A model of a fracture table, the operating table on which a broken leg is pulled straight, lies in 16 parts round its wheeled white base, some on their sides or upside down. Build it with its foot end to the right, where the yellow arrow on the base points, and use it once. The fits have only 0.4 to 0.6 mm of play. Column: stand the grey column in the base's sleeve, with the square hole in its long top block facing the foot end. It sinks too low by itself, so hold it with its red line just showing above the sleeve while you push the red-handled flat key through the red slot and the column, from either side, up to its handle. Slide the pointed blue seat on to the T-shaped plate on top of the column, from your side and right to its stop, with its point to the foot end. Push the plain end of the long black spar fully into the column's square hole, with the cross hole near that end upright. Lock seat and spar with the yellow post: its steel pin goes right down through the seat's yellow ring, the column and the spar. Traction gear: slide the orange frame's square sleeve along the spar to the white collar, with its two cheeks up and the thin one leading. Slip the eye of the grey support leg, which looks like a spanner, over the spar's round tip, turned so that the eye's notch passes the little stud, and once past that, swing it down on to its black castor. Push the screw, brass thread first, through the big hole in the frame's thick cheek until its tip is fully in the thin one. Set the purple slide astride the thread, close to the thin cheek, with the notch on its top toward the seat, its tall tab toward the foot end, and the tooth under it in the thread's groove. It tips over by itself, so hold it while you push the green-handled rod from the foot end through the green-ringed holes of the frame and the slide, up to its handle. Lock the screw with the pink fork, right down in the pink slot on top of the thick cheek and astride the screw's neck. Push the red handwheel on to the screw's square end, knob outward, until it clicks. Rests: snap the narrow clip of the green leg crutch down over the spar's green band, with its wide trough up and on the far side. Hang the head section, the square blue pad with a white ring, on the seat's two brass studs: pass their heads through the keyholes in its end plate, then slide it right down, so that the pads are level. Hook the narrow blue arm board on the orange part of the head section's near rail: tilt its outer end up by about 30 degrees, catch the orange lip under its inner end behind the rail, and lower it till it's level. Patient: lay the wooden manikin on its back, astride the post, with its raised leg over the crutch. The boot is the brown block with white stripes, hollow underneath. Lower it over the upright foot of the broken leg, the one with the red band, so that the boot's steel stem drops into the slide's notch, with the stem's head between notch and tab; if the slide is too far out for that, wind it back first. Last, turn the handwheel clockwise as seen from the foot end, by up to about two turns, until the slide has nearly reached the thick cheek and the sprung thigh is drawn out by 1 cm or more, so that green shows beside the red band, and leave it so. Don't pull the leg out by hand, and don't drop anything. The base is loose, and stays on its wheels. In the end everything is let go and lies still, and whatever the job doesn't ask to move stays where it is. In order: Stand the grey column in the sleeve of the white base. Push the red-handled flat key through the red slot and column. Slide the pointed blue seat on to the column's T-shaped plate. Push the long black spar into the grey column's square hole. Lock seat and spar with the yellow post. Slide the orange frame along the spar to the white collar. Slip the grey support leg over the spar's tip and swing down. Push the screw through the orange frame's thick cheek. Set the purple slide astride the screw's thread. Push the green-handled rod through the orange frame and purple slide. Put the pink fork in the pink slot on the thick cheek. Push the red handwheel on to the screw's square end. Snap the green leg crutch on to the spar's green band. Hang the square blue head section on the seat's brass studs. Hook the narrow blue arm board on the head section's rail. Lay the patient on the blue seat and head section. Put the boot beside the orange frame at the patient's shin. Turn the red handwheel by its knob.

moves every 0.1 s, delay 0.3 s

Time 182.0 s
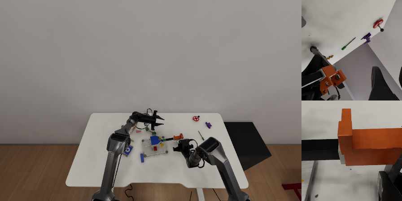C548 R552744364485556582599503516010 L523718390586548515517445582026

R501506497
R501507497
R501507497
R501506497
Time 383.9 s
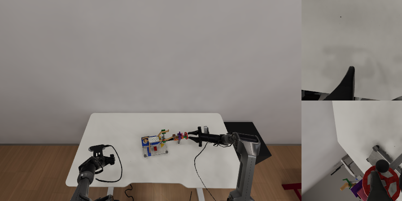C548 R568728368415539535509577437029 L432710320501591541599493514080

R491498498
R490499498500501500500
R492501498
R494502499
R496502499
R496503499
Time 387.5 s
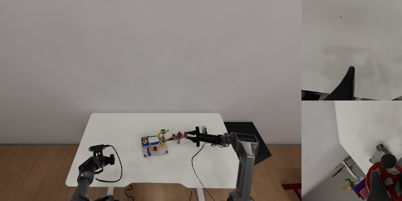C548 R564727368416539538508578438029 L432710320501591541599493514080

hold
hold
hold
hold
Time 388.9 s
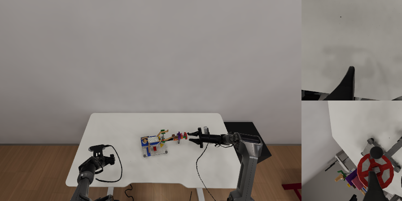C548 R569726362414543529518577438036 L432710320501591541599493514080

R573485443516491449518
R577486444518491448513
R576486451519492450516
R574485457520492452510
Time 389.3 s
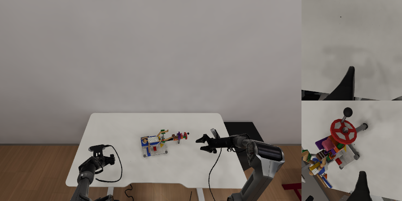C548 R581718342436573521559566453058 L432710320501591541599493514080

R562486471518495460508
R552487481515497468500
R541488492512501477500
R535488499511503483500
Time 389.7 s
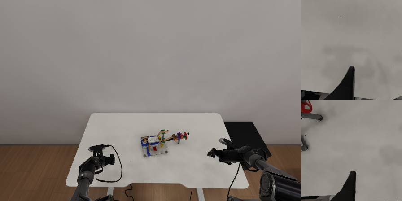C548 R598715322474592529591533476077 L432710320501591541599493514080

R529490503509504488500
R525490505508505491500
R522491507507506493500
R520492508506506495500
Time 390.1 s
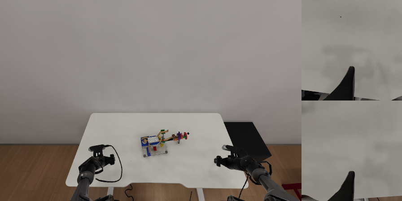C548 R605713315492593535598514486079 L432710320501591541599493514080

R519492509505507496500
R518492510505507496500
R518492510505507496500
R517491510506507497500
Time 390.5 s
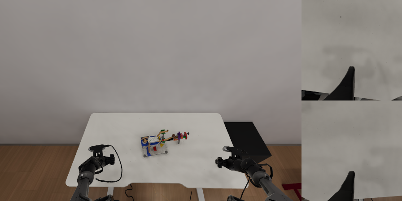C548 R606713314495593537599510488079 L432710320501591541599493514080

R514492509505506498500
R510493507504504498500
R505495506503502499500
R502497504
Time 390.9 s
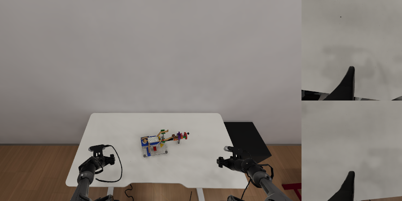C548 R609712315498592539598508485079 L432710320501591541599493514080

hold
hold
hold
hold
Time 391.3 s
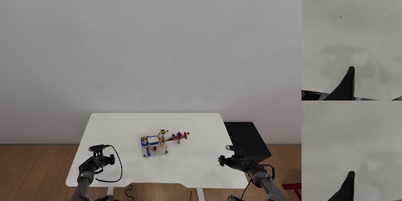C548 R611711316501591541598507482079 L432710320501591541599493514080

hold
hold
hold
hold
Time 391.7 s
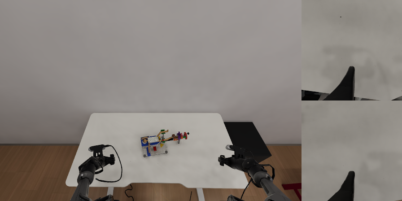C548 R611711316500591541598508482079 L432710320501591541599493514080

hold
hold
hold
hold
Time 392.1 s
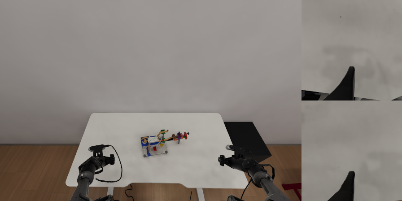C548 R611711316500591541598508482079 L432710320501591541599493514080

hold
hold
hold
hold
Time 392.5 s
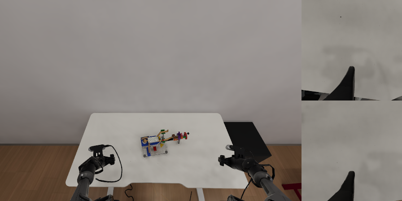C548 R611711316500591541598508482079 L432710320501591541599493514080

done
